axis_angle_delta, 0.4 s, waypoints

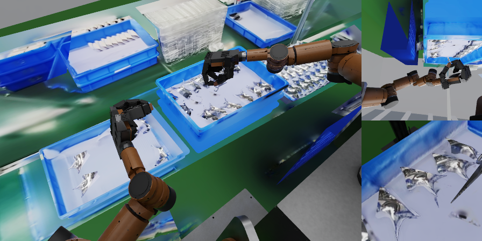R 533 -223 261, -42 36 -83, -91 -14 40, 0, tips -94 -87 134, -86 -95 130, -43 -75 97, -37 -90 42, -19 -109 34. L 505 129 368, -5 -100 -4, 71 0 -70, 51, tips -97 74 149, -104 127 153, -80 144 150, -37 91 42, -18 109 34. Camera -5 353 986, 50 -36 -79, -59 -81 0

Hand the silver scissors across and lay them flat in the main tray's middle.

right position: 0.9 -5.2 -4.1; rotation: -0.70 -0.30 0.64 27.0; thumb: 0.0 0.0 0.0; index: 0.0 -0.1 0.1; middle: 0.0 0.0 0.0; ring: 0.0 0.0 0.0; little: 0.0 0.0 0.0
left position: 0.1 0.1 -0.3; rotation: 0.38 0.91 0.18 0.6; gripper: 5.0; thumb: 0.0 0.0 0.0; ring: 0.0 0.0 0.0; little: 0.0 0.0 0.0
